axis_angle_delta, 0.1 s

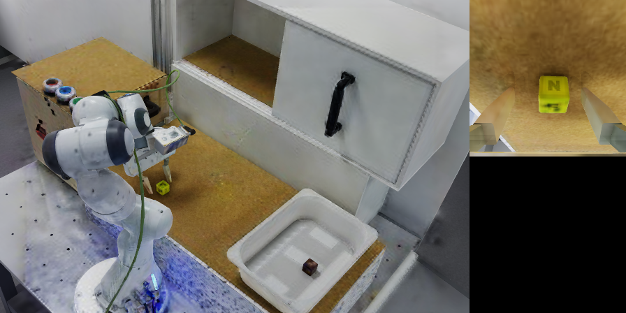R 226 139 23, -2 -45 -89, 100 -1 -1, 79. Camera -619 -875 1287, 59 48 -65, 67 -74 7

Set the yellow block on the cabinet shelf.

position: 0.7 -0.9 -0.6; rotation: -0.05 -0.99 -0.14 0.8; gripper: 7.9
